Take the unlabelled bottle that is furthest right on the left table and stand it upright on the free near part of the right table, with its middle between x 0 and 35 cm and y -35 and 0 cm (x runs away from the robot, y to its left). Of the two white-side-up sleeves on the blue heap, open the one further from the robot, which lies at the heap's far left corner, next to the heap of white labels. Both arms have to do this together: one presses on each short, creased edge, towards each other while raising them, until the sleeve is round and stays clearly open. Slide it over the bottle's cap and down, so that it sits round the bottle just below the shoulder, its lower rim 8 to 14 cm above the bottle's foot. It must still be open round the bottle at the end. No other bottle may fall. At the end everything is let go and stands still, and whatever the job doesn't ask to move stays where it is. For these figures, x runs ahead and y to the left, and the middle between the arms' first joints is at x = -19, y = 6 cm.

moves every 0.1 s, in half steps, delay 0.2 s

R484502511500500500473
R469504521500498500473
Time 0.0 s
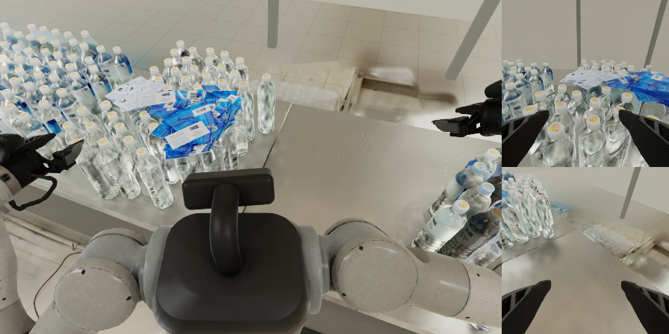C551 R613633391460558571587498550083e608636287 L383633380532526591595499468083e389665265

R434508544498494499485
R407510566497494498500
R389512573498490496500
R386512574498490496500
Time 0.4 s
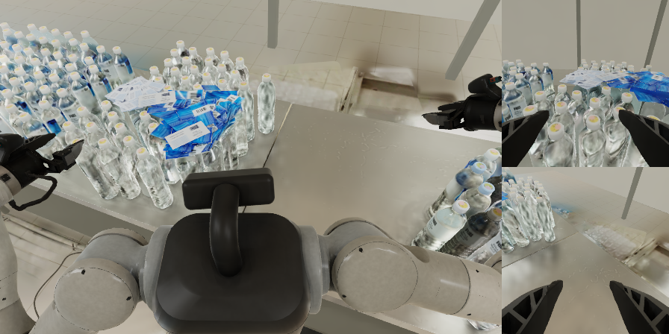C551 R604634398459558571586499551056e608635289 L383633380532526591595499468083e389665265

R386516574497492498500
R386516574497492498500
R388518575495492497500
R389518576496492495500
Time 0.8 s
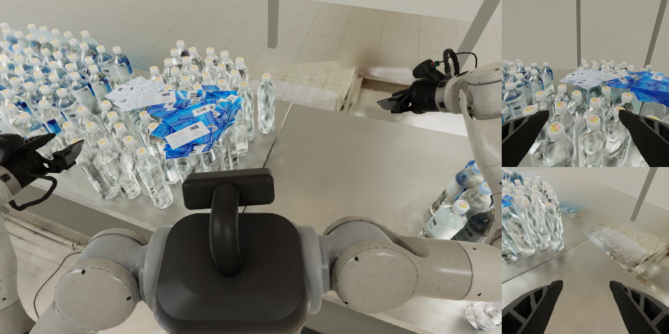C551 R581636414456559568583499555056e610626299 L383633380532526591595499468083e389665265

R393522573495492497500
R392524575495492497500
R394524576495492497500
R394524576495492497500
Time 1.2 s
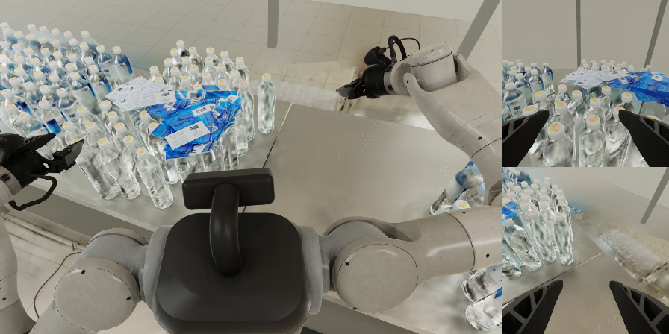C551 R557637430452560564580499560056e606609314 L383633380532526591595499468083e389665265

R393522578497494498500
R393520578497494498500
R396520575497494498500
R399516575497494498500
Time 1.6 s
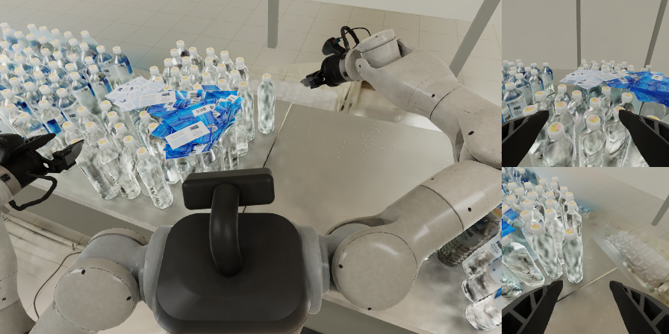C551 R534641446450563560576500565056e594597334 L383633380532526591595499468083e389665265

R428514555
R455508536
R483504517
R492502505
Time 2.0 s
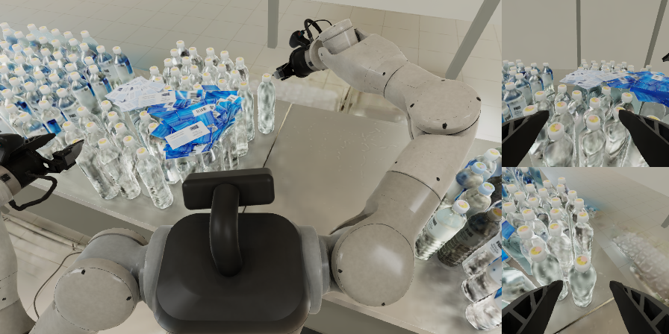C551 R516643458449564557574500567056e579595349 L383633380532526591595499468083e389665265

hold
hold
R480524518
R460546536
R450562540
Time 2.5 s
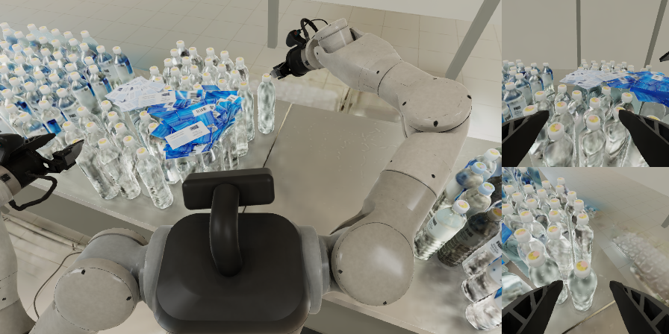C551 R514644461449564557574500567056e576597352 L383633380532526591595499468083e389665265

R454560542
R472536523500498500460
R491512507500498500460
R502498504500500500460
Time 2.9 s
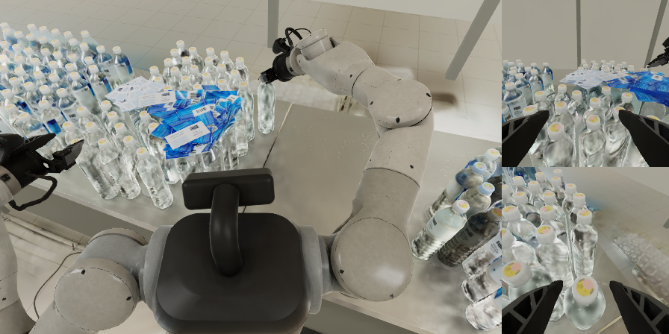C551 R505655468448564557574500567049e567602359 L383633380532526591595499468083e389665265

R500498500500500500472
R500498500500500500472
R500498500500500500472
hold
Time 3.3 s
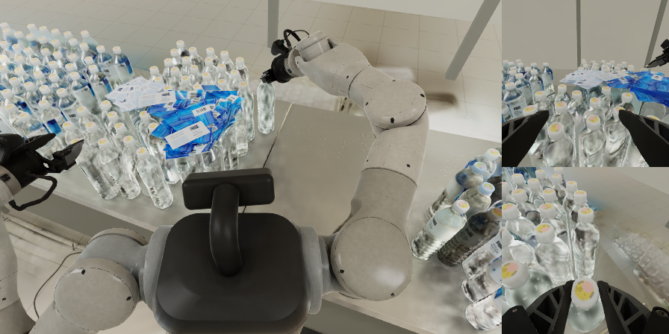C551 R505655469448564556574500568028e566603360 L383633380532526591595499468083e389665265

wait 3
R502492501
R506484501
R518466501
R528448503
R565450485
R593462465
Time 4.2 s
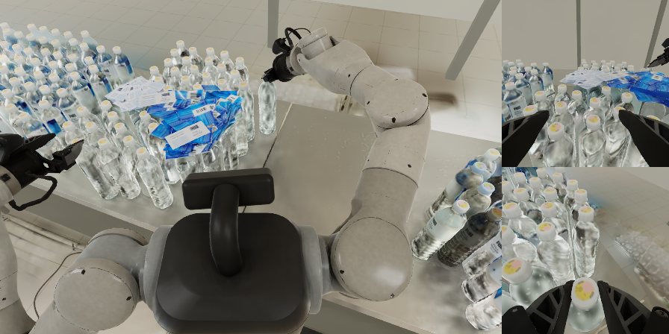C551 R507653468448566555573501568028e568601359 L383633380532526591595499468083e389665265

R585480432
R556482407
R523486388
R513486384
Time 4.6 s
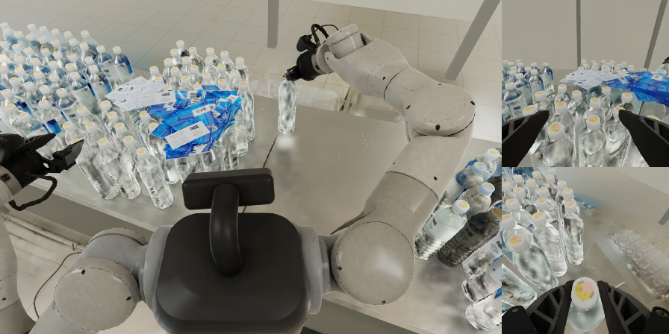C551 R524649458450565556575500567028e582599348 L383633380532526591595499468083e389665265

R505488382
R504488384
R506488385
R506488385
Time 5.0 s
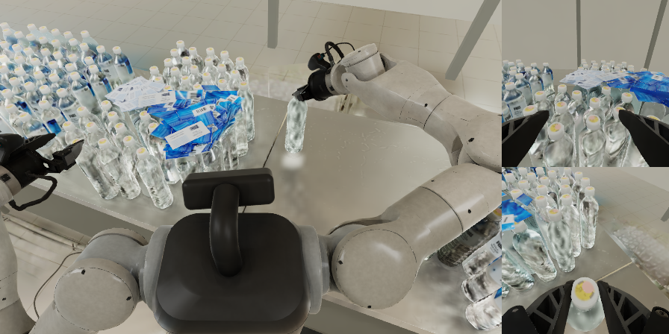C551 R529648434449566556574501567028e598602330 L383633380532526591595499468083e389665265

R505504410
R501520433
R502530466
R497532489
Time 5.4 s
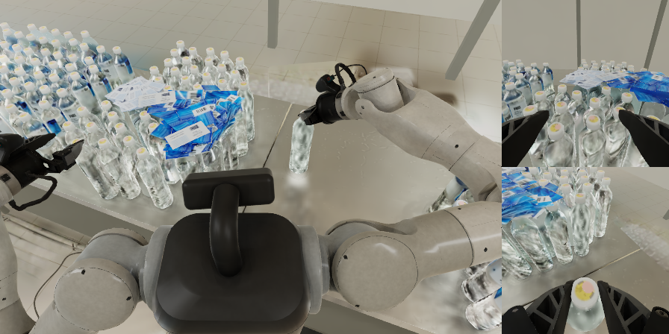C551 R531650413449565556574500567028e607611314 L383633380532526591595499468083e389665265

R498522503
R499512502
hold
hold
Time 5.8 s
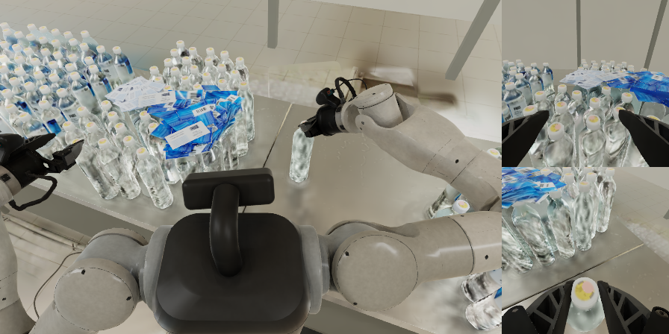C551 R531655410448565556574500568028e609615311 L383633380532526591595499468083e389665265

hold
hold
R500502500500500500519
R500502500500500500519
R500502500500500500515
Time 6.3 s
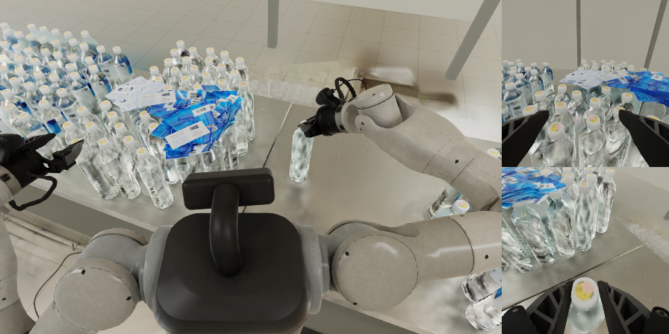C551 R531655411448564556574500568029e609615311 L383633380532526591595499468083e389665265

hold
hold
hold
hold
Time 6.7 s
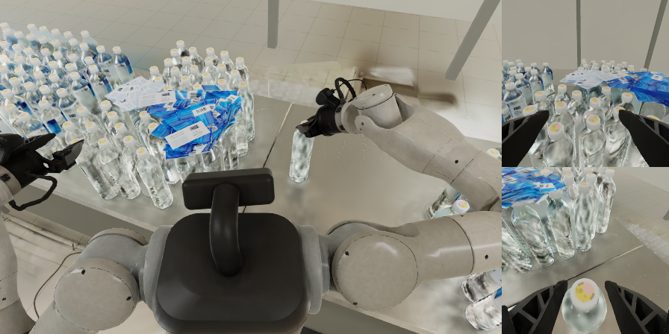C551 R531656411448564557574500568046e609615311 L383633380532526591595499468083e389665265

R501486498 L505498508500502504460
R502472497 L508498514502502508460
R500434496 L516496531505504519460
R500406496 L524494545505506526460e470464508
R466400510506504501460 L535492558504510535463e456448515
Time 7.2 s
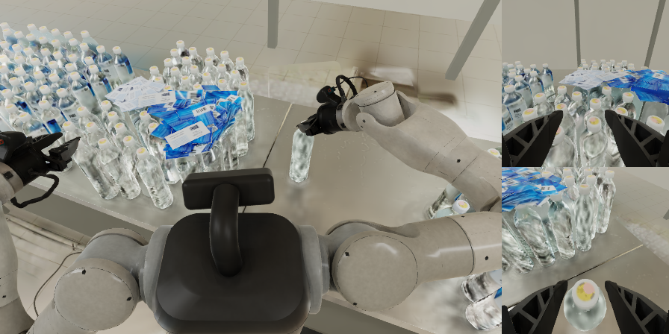C551 R531652410448565556574501568046e608614311 L384633382531527591594504467044e387663266

R429408521510508503460 L540498566503512542478
R401434522510506503469 L543496572503514549500
R388450524510508503489 L544494575504516551500
R381476520508508502500 L543496577501516552500
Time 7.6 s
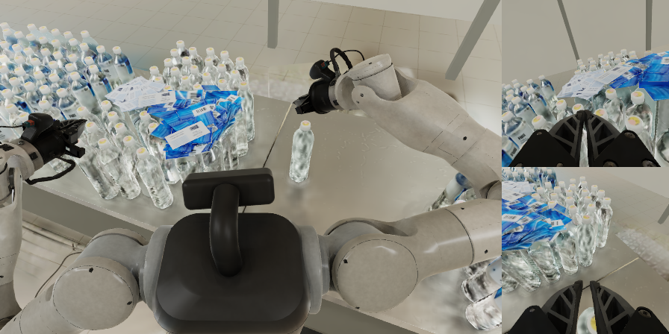C551 R522634412449562560577500564006e605606317 L391631395529531590587531461000e379653271

R379492516508506502500 L539498575499516553500
R378508513507506504500 L536500568495516551500
R375514514507506504500e413444576 L532506563492516549500
R375520514505506503500e401452576 L526510553489514545500
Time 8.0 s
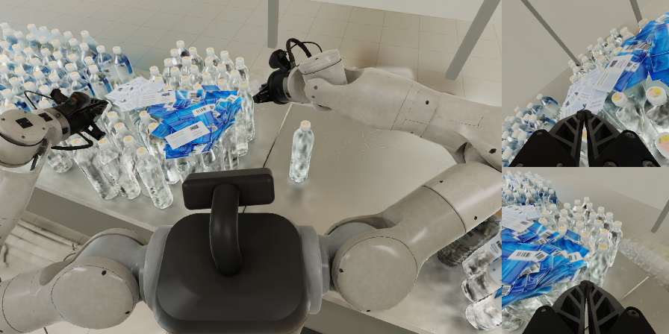C551 R497629417452556568581499559000e594593331 L400630411526542587563561452000e370634283

R380518514506508501500 L520512545487514541500
R379518516505508503500 L514512534484512535500
R377516515505506503500 L510512527481510531500
R381516515507508504500 L506514517483508525500
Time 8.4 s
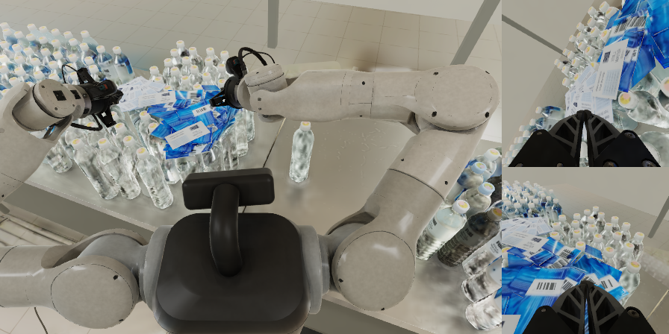C551 R472632420454551573585499553000e573584346 L406631421519556581536573441000e368615296

R384514514506508506500 L502514513485506521500
R415512510502504504500 L499512506486504515500
R446506508503502502500e440494506 L500510504488504512500
R475500506e467488497 L498508503493502508500
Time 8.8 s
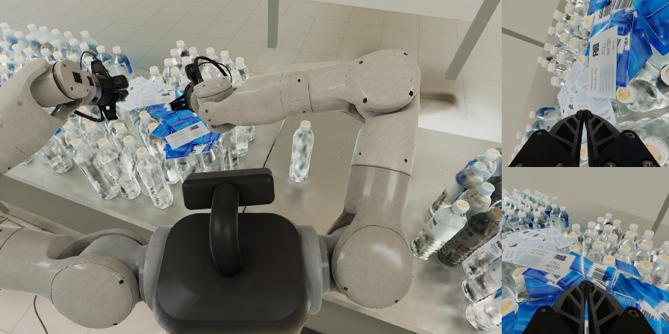C551 R449635423457546577587499549000e551584356 L407633424513568572519570431000e371604305

R492496502 L499506502495502504500
R501494503 L498506499
hold
hold
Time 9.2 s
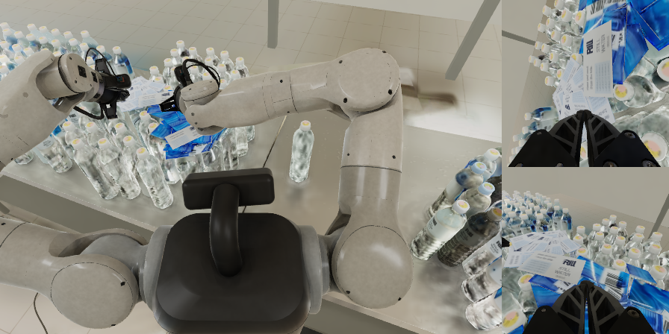C551 R444636424457545578588499548000e545583357 L407634425511572569515567428000e372601307

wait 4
R497504505 L501504503
R496506511 L501506505
R492514521 L503514511500498500500
R490522532 L503520514
